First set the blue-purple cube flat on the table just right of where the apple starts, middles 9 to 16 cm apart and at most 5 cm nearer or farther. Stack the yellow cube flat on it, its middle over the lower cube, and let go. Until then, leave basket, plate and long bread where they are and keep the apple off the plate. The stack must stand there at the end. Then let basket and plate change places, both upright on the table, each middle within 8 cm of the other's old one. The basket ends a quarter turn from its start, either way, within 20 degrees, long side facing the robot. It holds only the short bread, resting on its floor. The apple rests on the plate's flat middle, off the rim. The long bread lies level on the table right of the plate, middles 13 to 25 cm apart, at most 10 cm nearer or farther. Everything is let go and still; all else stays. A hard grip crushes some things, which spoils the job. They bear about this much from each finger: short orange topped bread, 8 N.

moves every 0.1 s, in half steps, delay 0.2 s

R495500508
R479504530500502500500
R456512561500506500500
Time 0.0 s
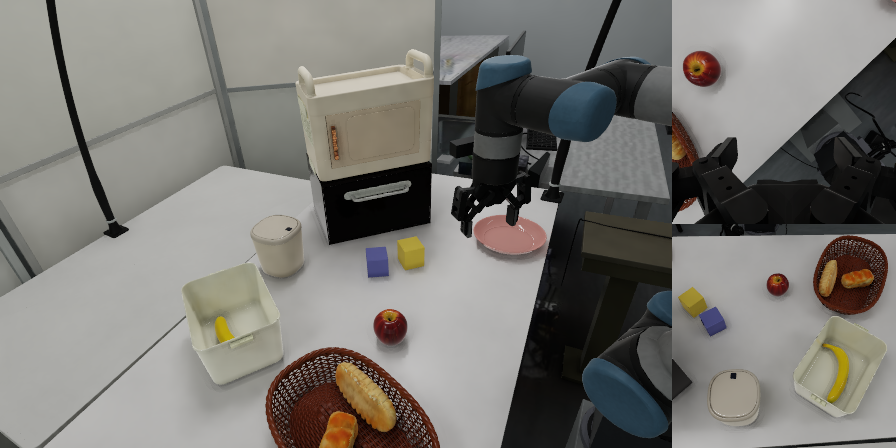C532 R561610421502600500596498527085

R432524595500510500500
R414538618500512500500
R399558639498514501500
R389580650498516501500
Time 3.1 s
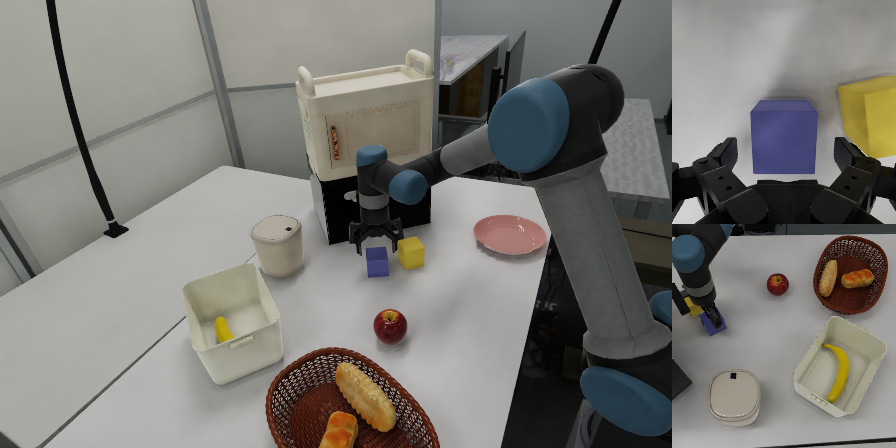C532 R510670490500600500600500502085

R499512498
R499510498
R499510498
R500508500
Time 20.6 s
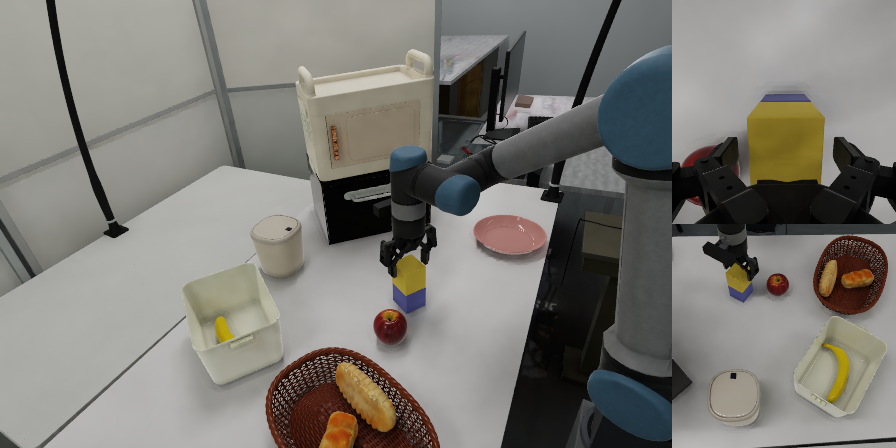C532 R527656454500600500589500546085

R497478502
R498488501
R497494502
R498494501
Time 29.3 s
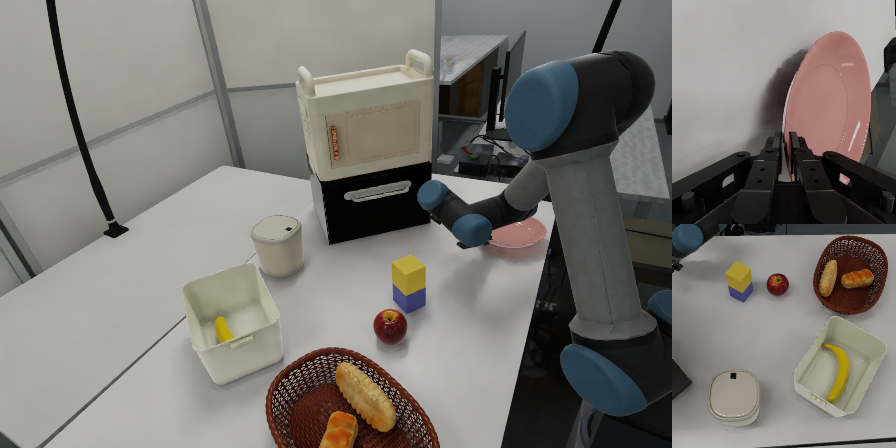C532 R590673503560573531565432534007

hold
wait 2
R481490474500496500494
R444470408500486500494
R411452325500472500494
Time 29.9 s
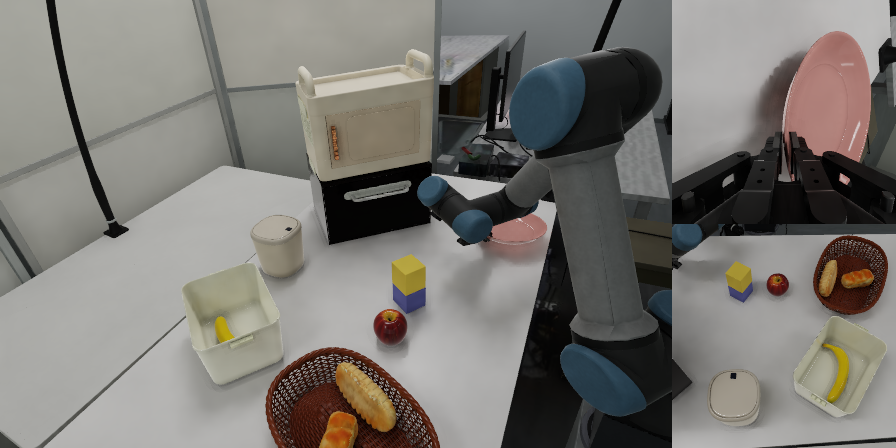C532 R589671503560573532565432534007

R407448270500462500494
R435460274500462500494
R468476336500474500494
R490490421500488500494
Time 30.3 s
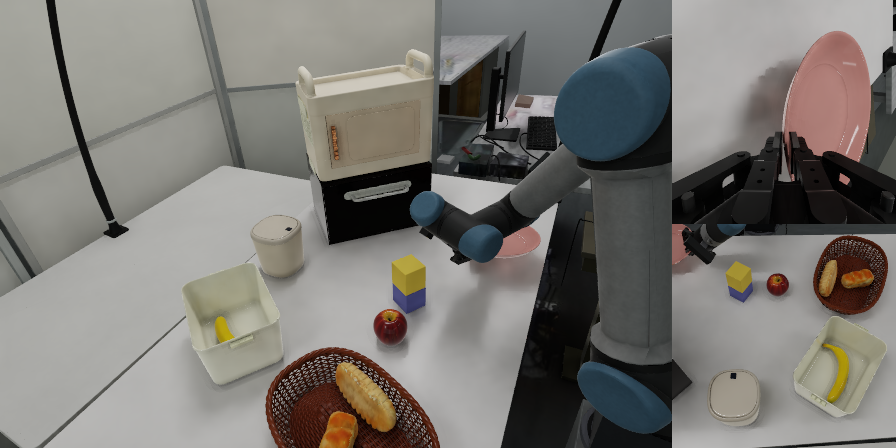C532 R574663467552573543557432547007

R499498479
hold
R501502497
R501502497
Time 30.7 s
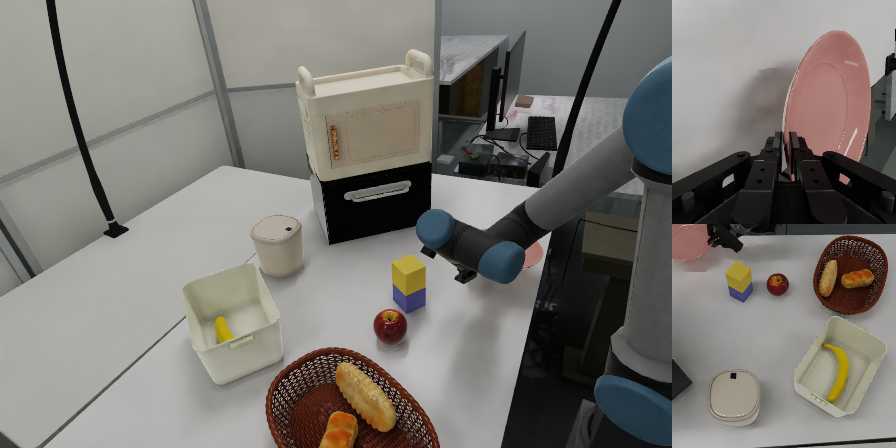C532 R573661457550573546554432550007

hold
R489510483500496500494
R464532447500484500494
R439556399500470500494
R430568367500462500494
R443562368502464499494
R465544404502474499494
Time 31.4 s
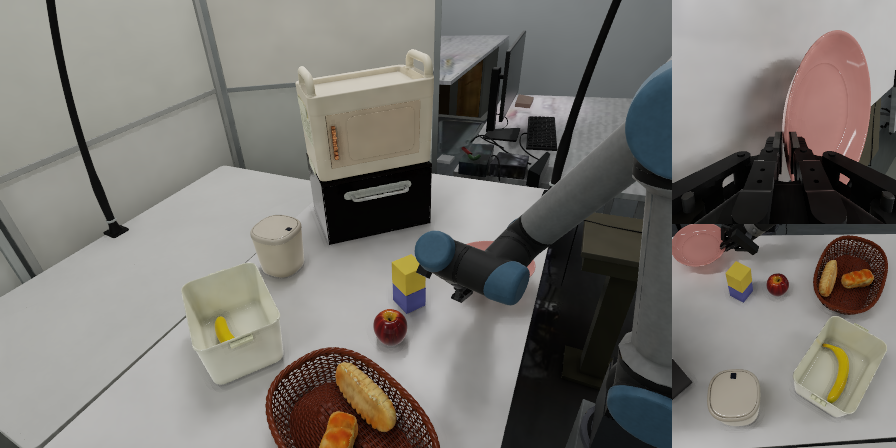C532 R564669442543574553546432557007

R487522454500488500494
R497506488
hold
hold
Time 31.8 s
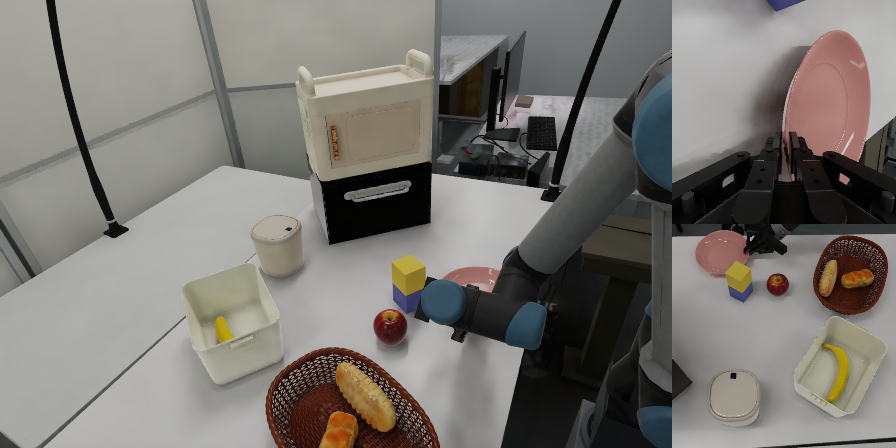C532 R560675430536573557540432562007

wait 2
R499502503
R499506503
R500508500
R500508500
R502506499
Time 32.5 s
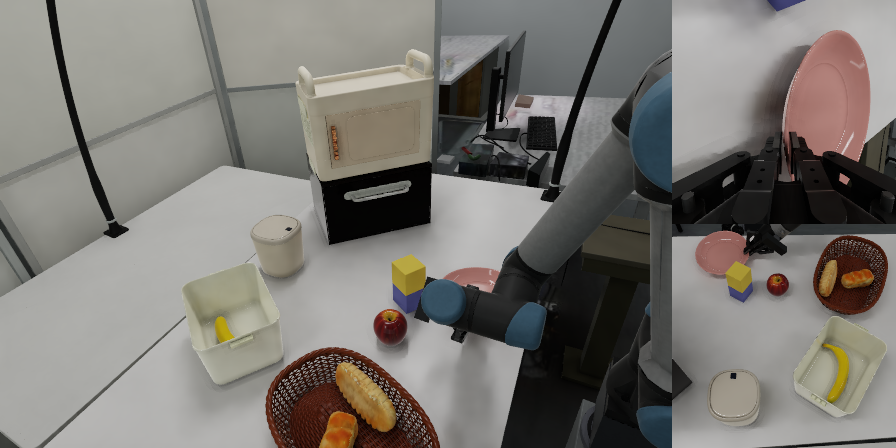C532 R560676430536573557540432562007

R500506500
R502506499
R500506500
R500506500
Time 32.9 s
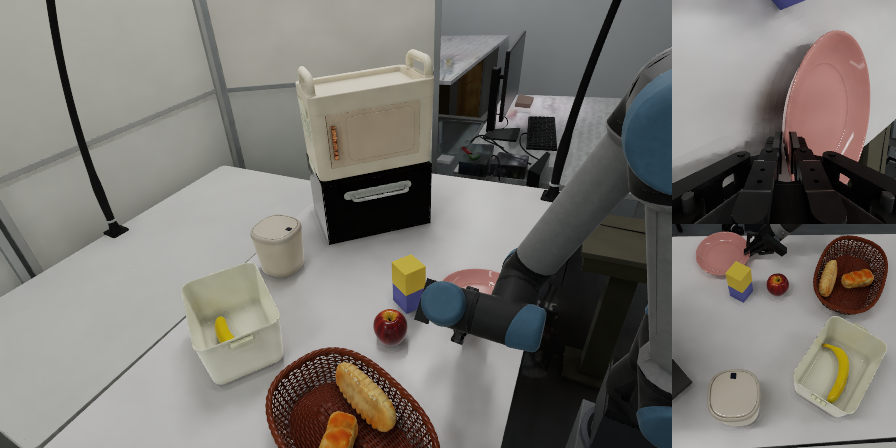C532 R560677430536573557540432562007

R500506500
R500506500
R502506499
R502508499
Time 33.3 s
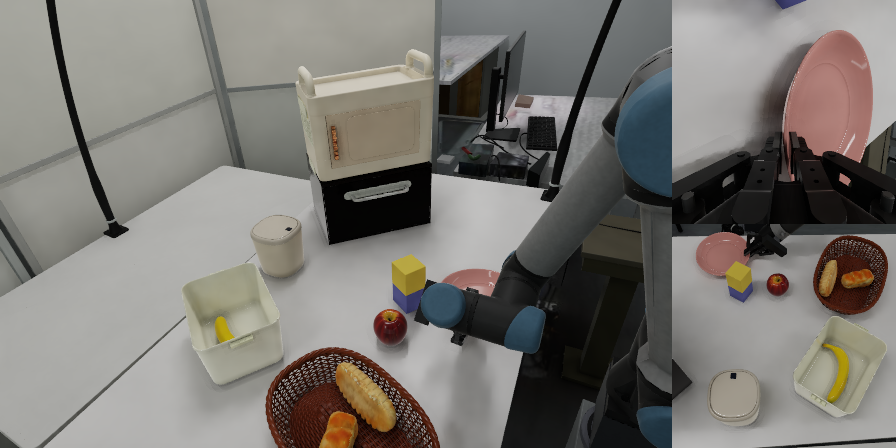C532 R560677430536573557540432562007

R502508499
R502506499
hold
hold
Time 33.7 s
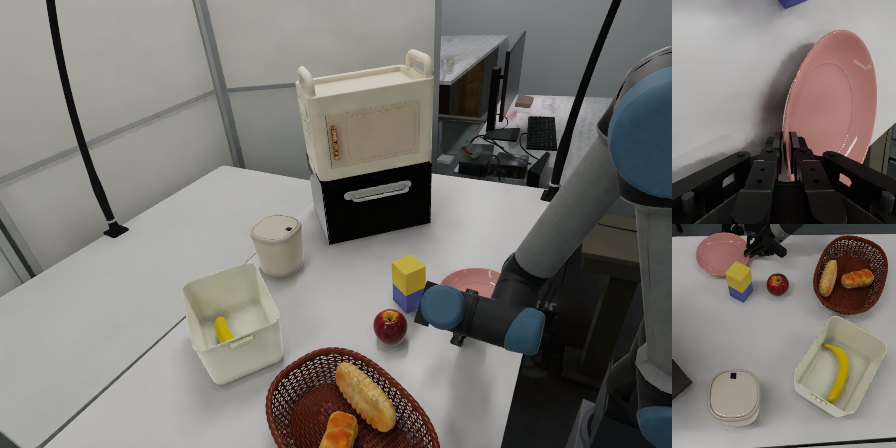C532 R560678431536573557540432562007

hold
R502500499499500498514
R502500499500500500513
R496492493500500500512
R490482488
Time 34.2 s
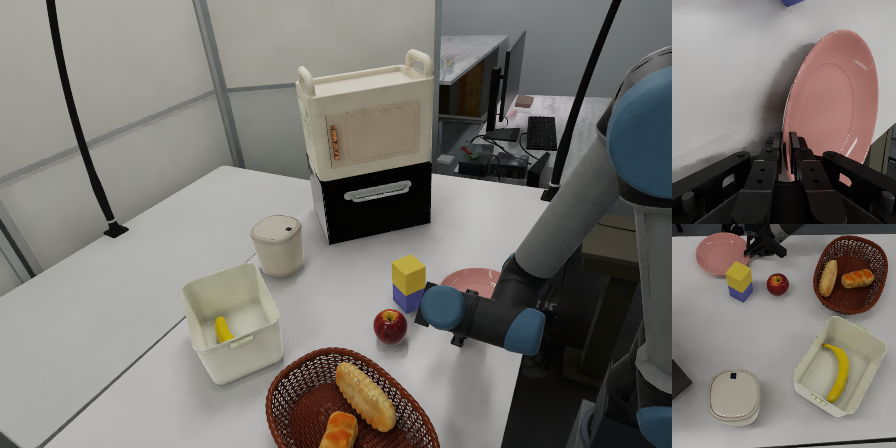C532 R560678430537573557539432562016

R487474482
R486472481
R486476485
R489484493
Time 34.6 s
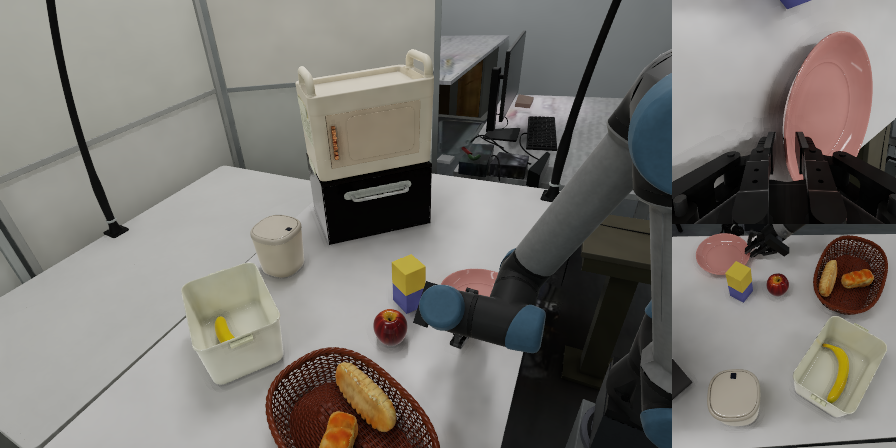C532 R559675427537573557539432562019

R494494499
R496496500
R496496500
R496496500
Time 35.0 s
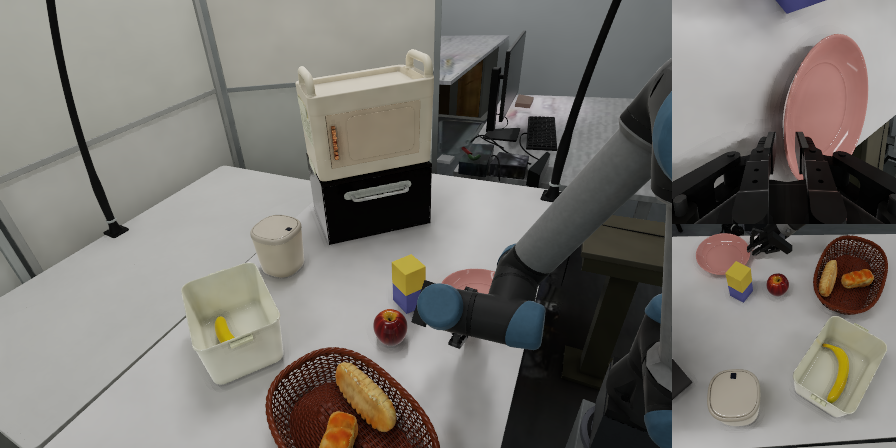C532 R558674426537573557539432562019

R496498500
hold
R496488498500500500533
R494476494500500500533
R493468493500500500532
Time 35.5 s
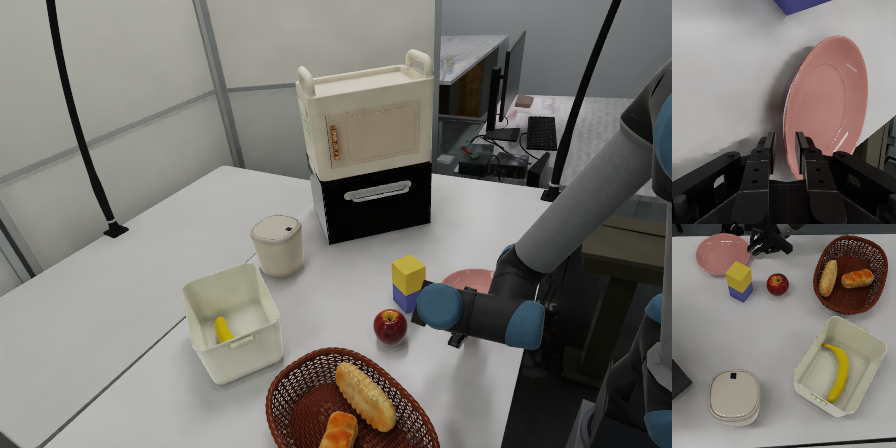C532 R558673426537573557539432562020

R492468491500500500520
R496476493500500500509
R498488497
hold
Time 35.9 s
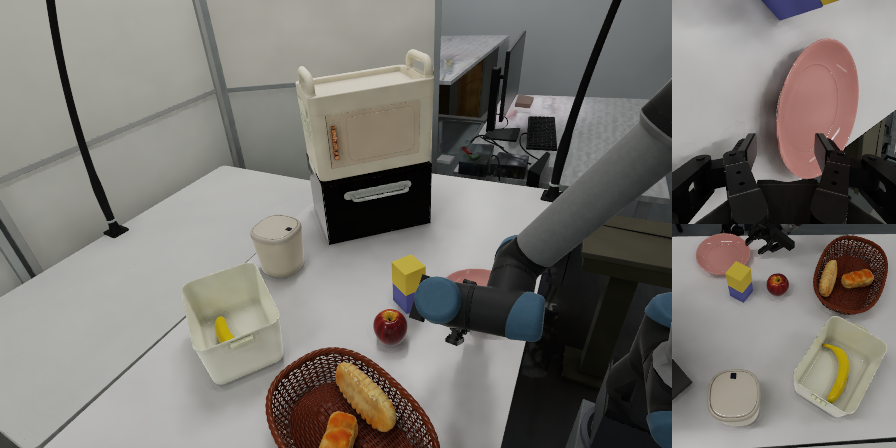C532 R557668425537573557539432562052

hold
hold
R480496494496502505500
R427482475487506520500
R365456443473514536500
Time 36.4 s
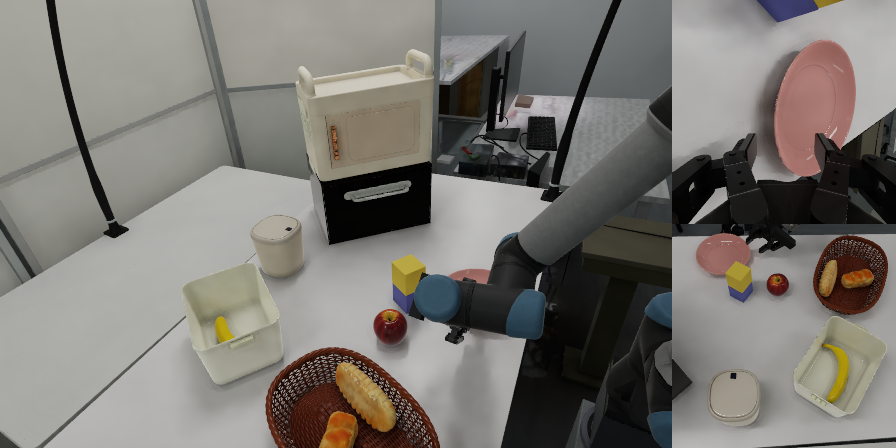C532 R556667424537574557540433562052

R326420408462520548500
R324390386456524547500
R355382383461522539500
R407410412471514525500
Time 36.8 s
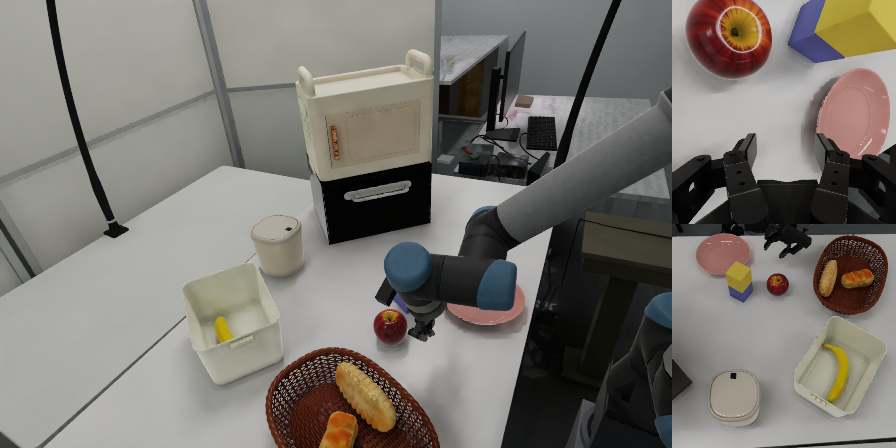C532 R529655410520591536561460568052

R461454456486506511500
R491488489
hold
hold
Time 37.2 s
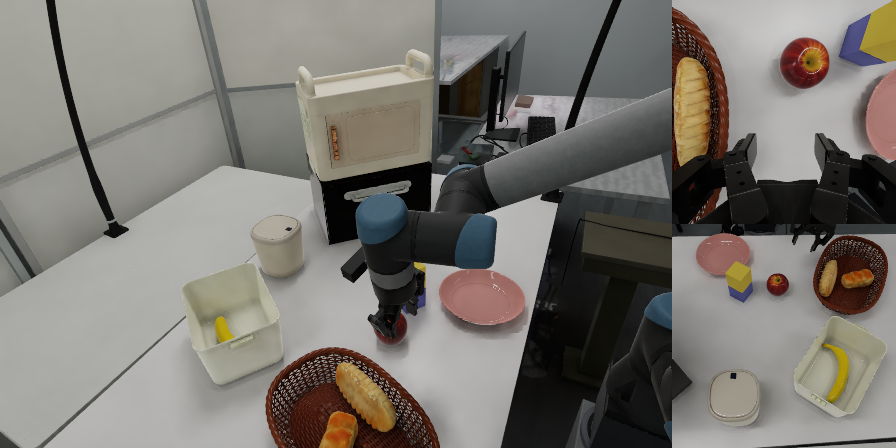C532 R517644399512597523569476568052

hold
R473520479494504506500
R419566428476512518500
R375606378459520526500
R389600381459518521500
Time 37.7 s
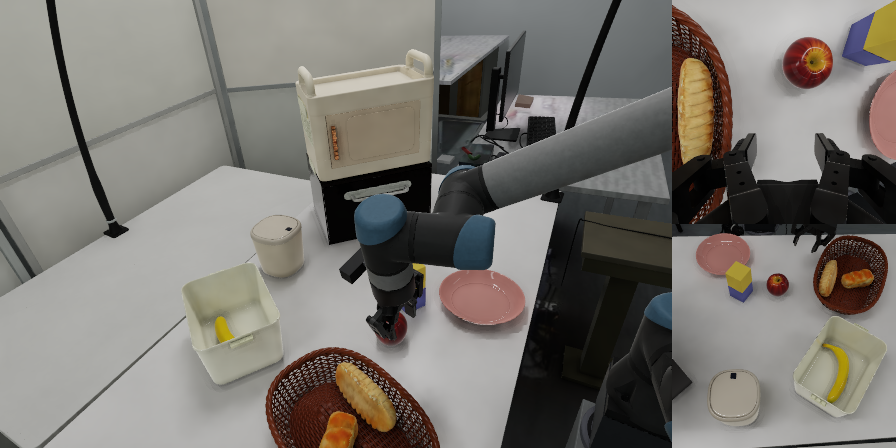C532 R512648395509598518572481567052

R442554435478510509500
R484514482494502502500
hold
hold
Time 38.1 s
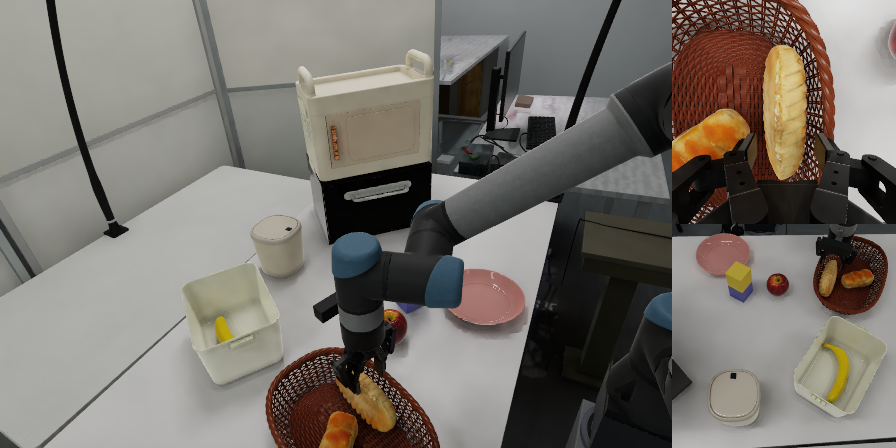C532 R498660380500600500578500563052

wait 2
R498504501
R494506502
R494512502
R496516500
R500518500
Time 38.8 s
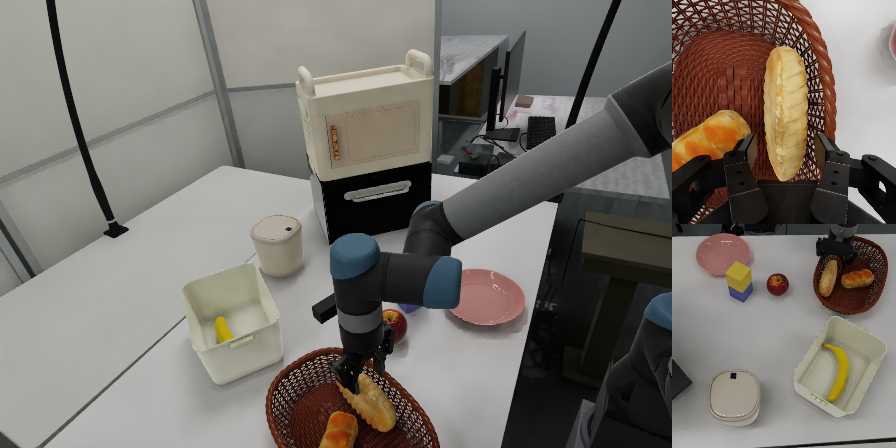C532 R497661380501600500578500563052

R502518499
R503518501
R503518501
R504516500
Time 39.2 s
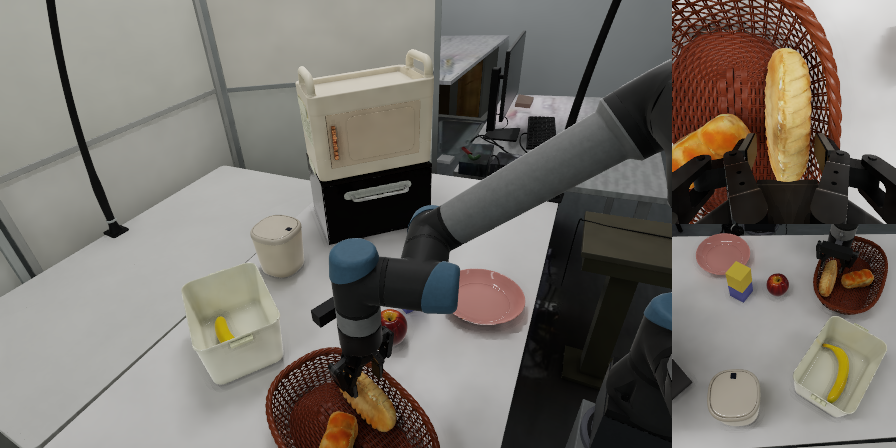C532 R497664380500600500578500563052

R504514500
R504514500
R503512501
R504512500
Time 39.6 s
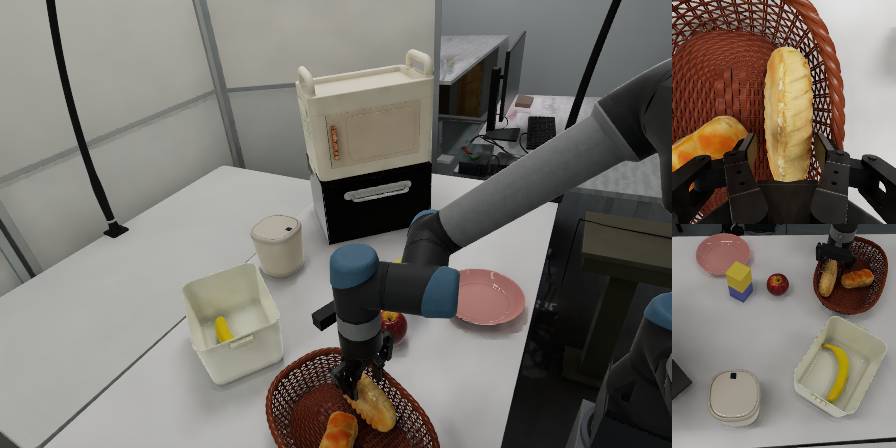C532 R497666380500600500578500563052

R504512500
R504512500
R503510501
R503508501
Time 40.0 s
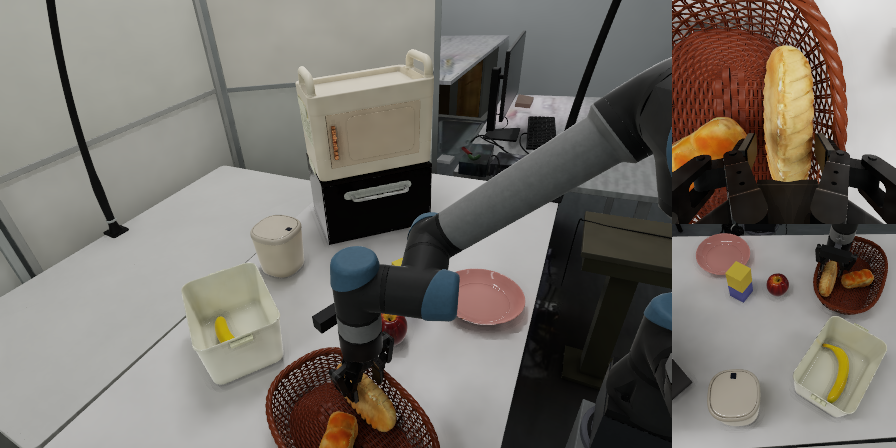C532 R497667380500600500578500563052

R504510500
R504510500
R504510500
R503508501
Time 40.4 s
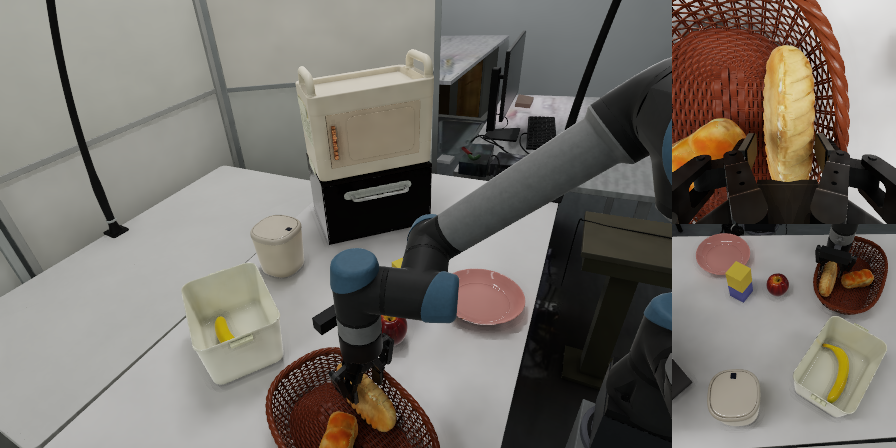C532 R497668380500600500578500563052

R504510500
R504510500
R504510500
R504510500
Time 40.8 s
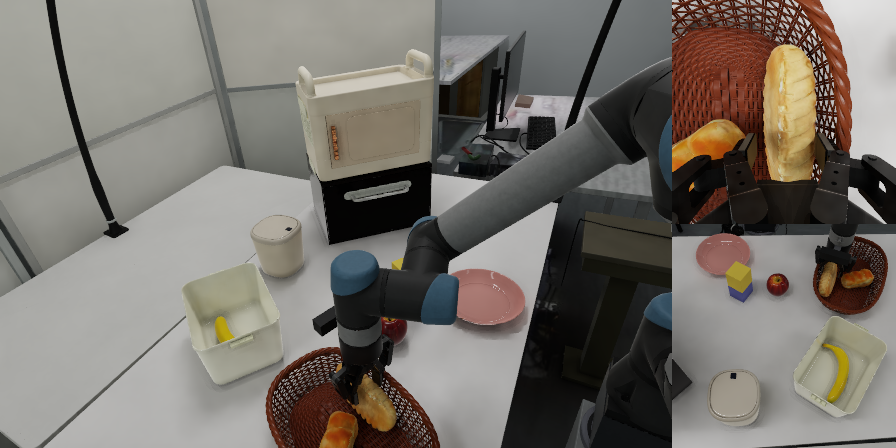C532 R497669380500600500578500563052

R504508500
R504506500
R504506500
R504506500
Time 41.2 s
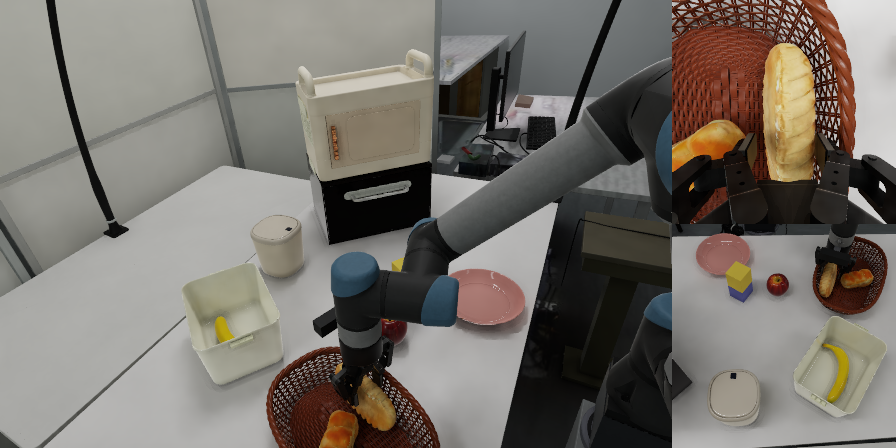C532 R497670380500600500578500563052

R503504501
hold
hold
hold
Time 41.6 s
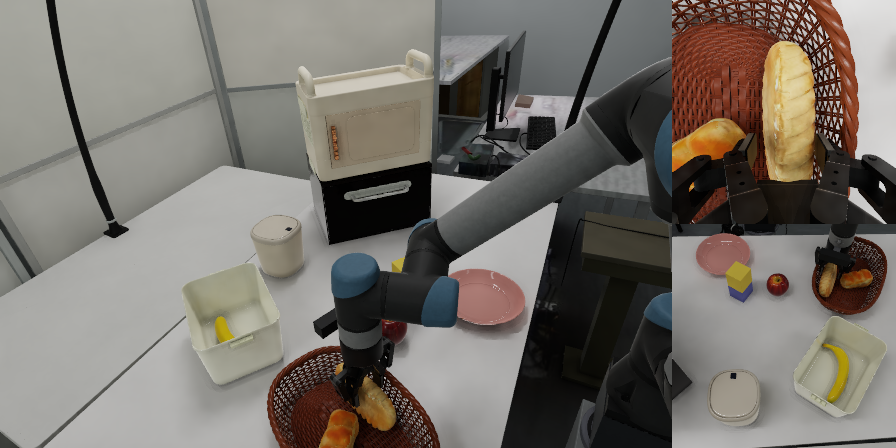C532 R497670380500600500578500563052

R502500499500500500460
R502500499500500500460
R500498500500500500460
R498498501501500502463
R498498501501500502470
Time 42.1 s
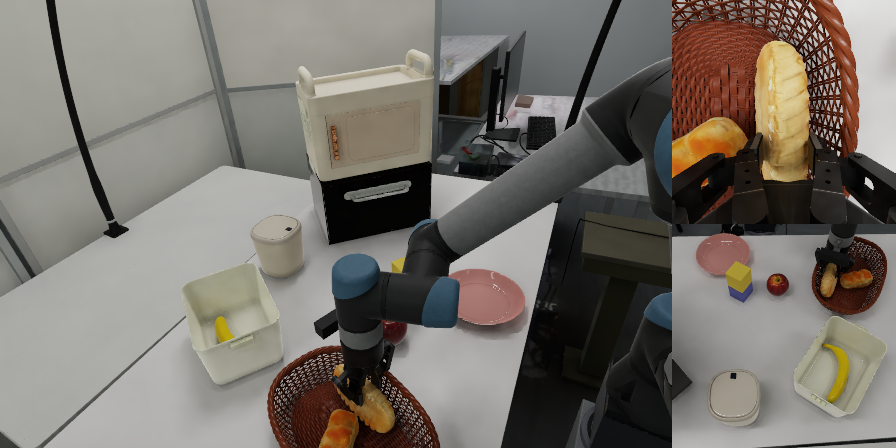C532 R497670380501600500578500563030

R498498501500500500473
R499496498500500500475
R499496498498500501476
R498498501499500503476
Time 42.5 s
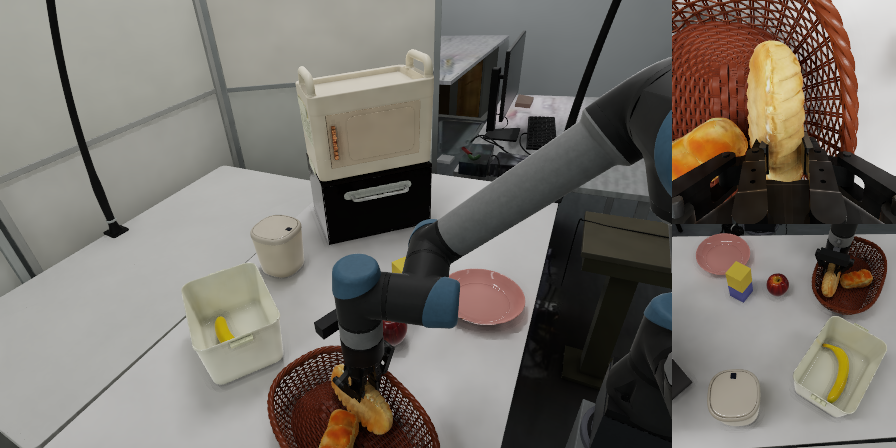C532 R497670380501600500578499563024

R498500501500500500477
R500488500
R500476500
R500466500
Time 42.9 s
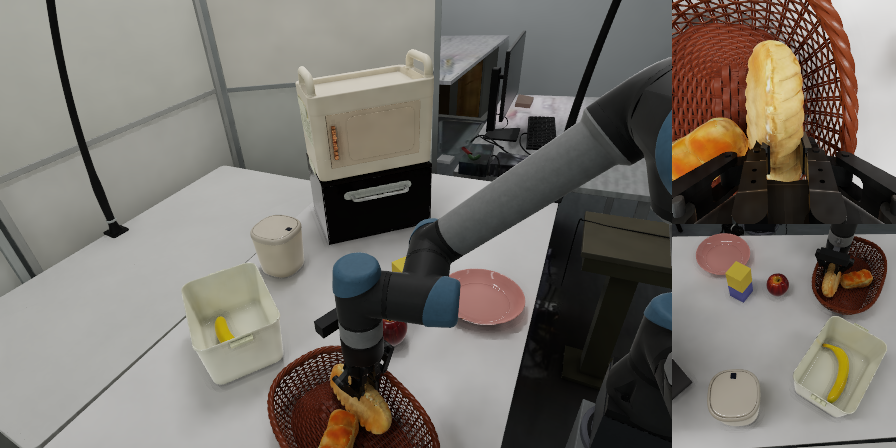C532 R497670380500600500578500563022

R498466501
R497464499
R497464499
R498464501
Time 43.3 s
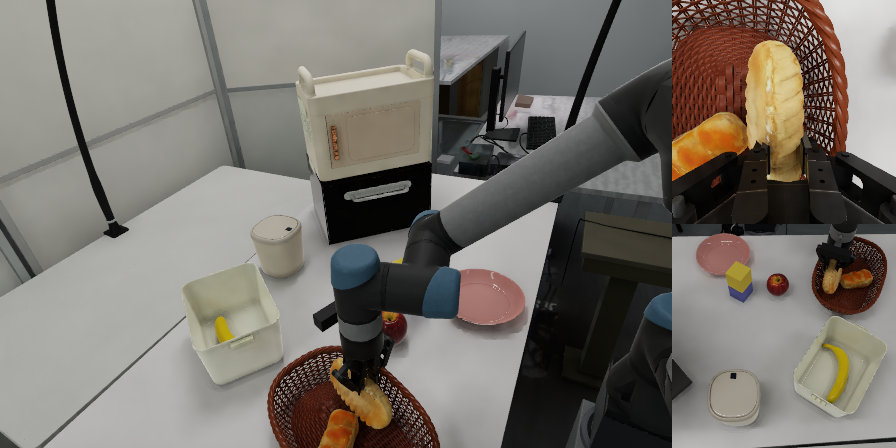C532 R498664380501600500578499563022

R498466501
R498464501
R497464499
R498462501
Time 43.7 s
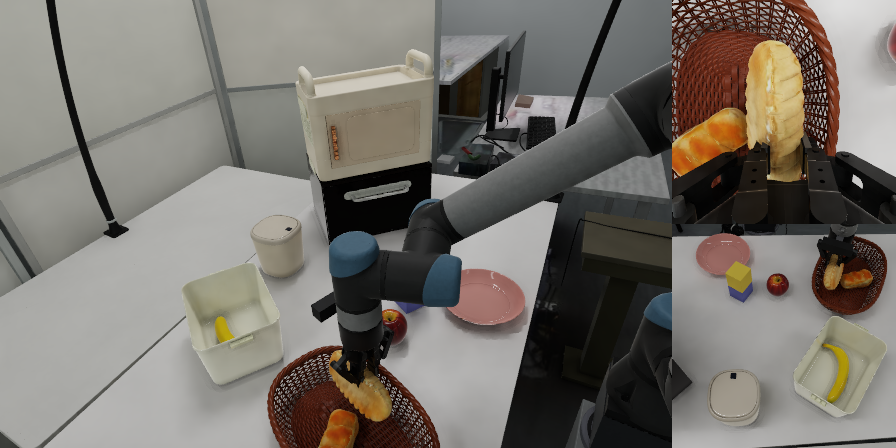C532 R498658380501600500578499563022

R496464500
R498464501
R497466499
R498476501
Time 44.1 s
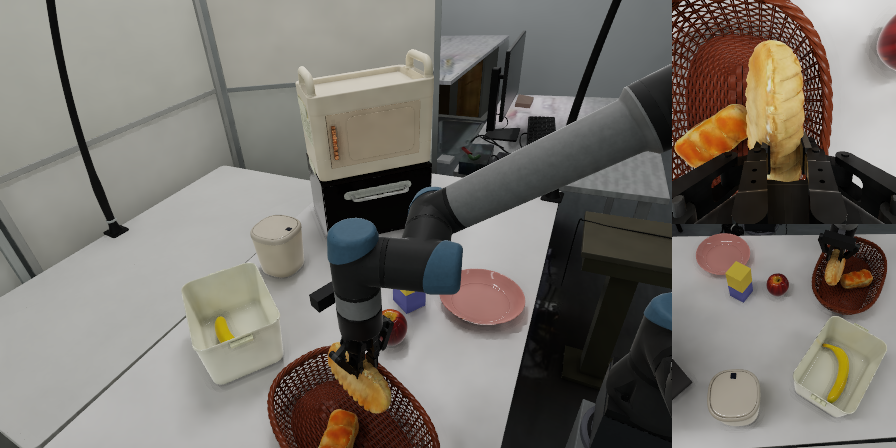C532 R497652380501600500578499563022

R497488502
R498496501
R498496501
R498496501
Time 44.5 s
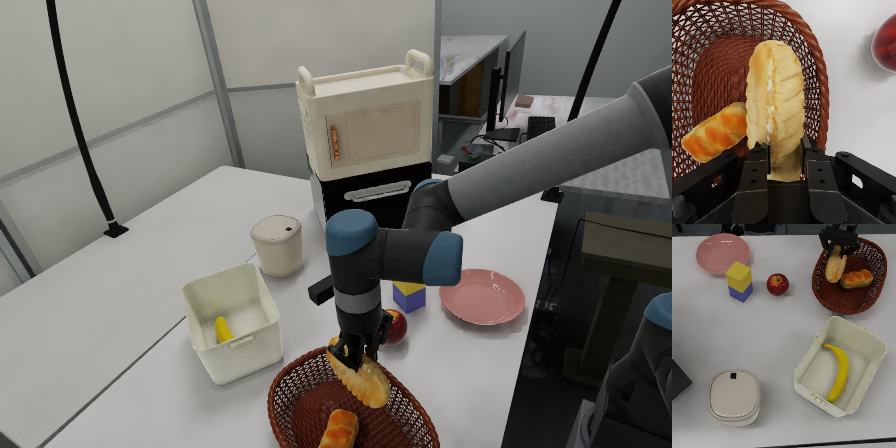C532 R498650380501600500578499563022

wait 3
R549502528504502495490
R645508572513502487490
R684512585517504482490
R623508553511502488490
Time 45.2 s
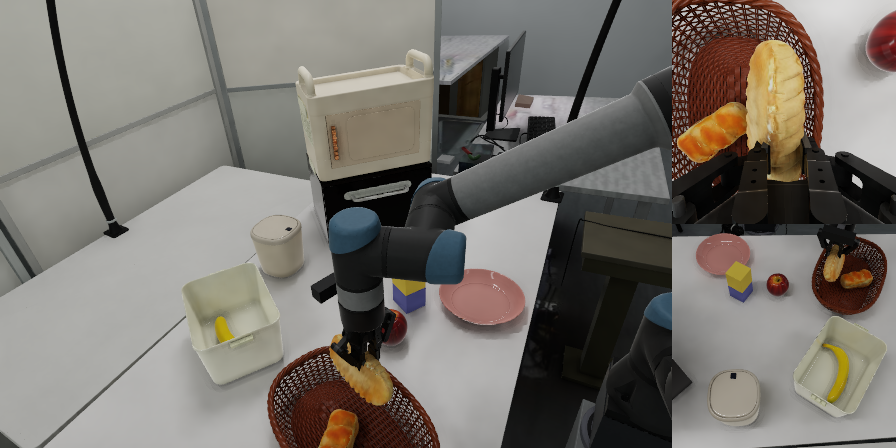C532 R506650385503600503578496562022

R537504514
hold
R502504499
R502504499
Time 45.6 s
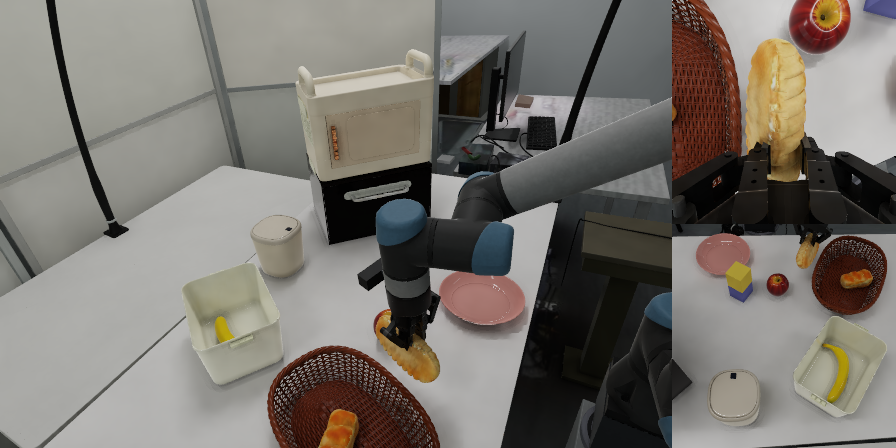C532 R522651392509599508578488561022

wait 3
R518526505501500497490
R556574517503500493490
R591614525505500490490
R589604522506502491490
R550554511504502495490
R514514503
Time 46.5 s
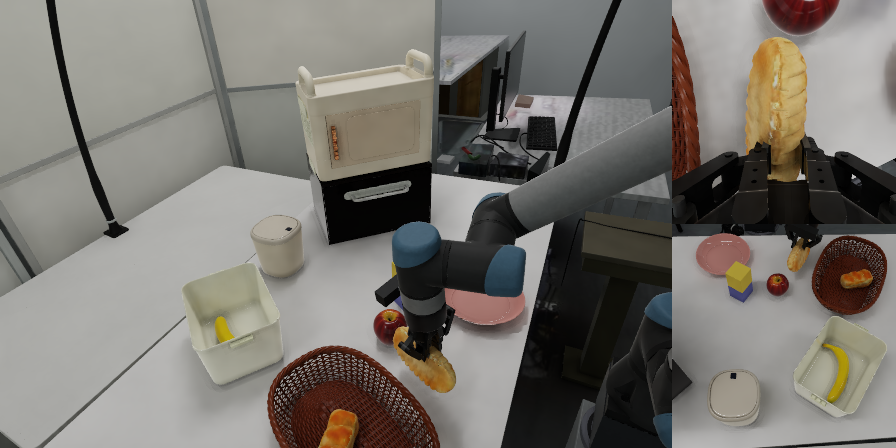C532 R534667395514599510578483561021

hold
hold
hold
R498502501
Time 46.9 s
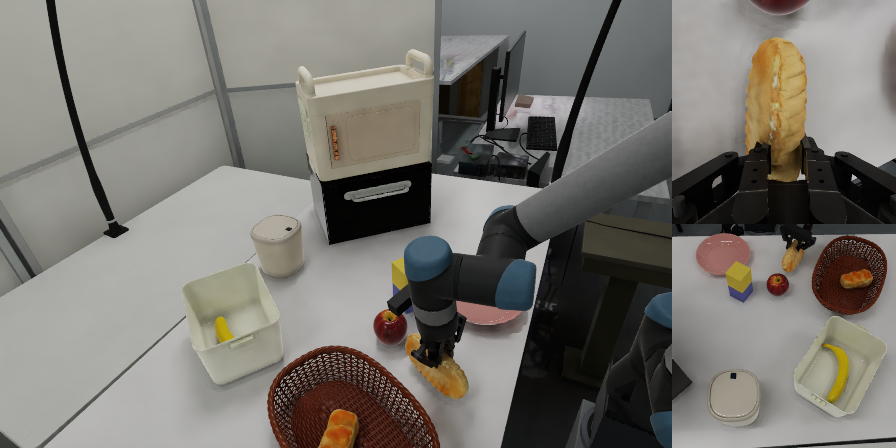C532 R536669395514598511578482560021

R498504501
R498506501
R500506500
R500508500
R502508499
R503508501
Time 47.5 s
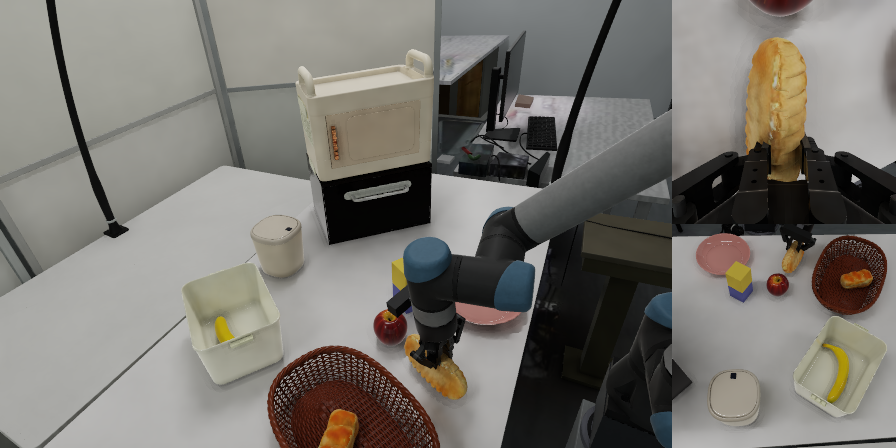C532 R536670395514598511578482560021

R503506501
R502506499
R502508499
R502508499
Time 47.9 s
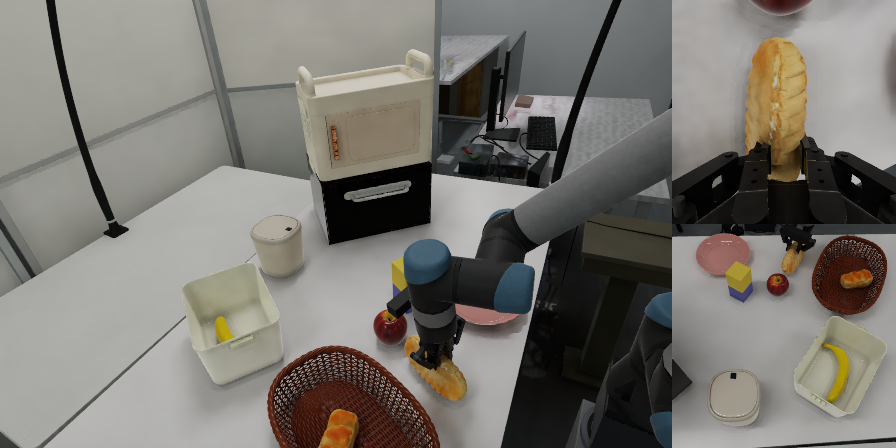C532 R536671396514598511578482560021

R502508499
R502506499
R502506499
R502504499
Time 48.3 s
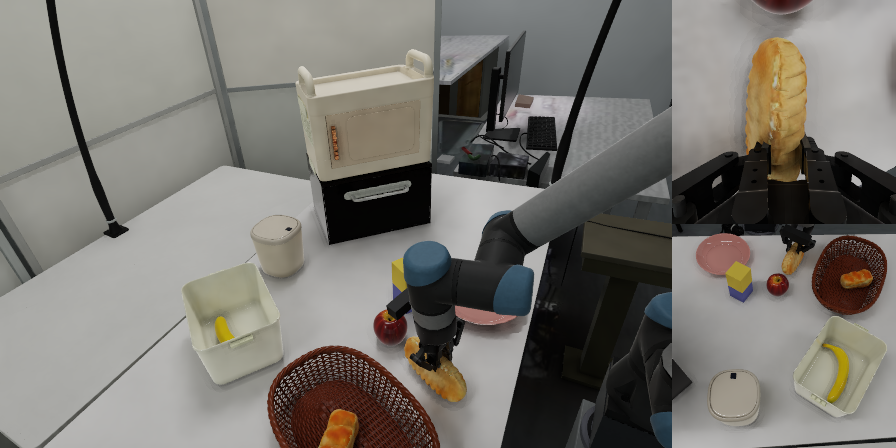C532 R536672396514598511578482560021

hold
hold
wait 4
R500500500500500500540
R500498500500500500540
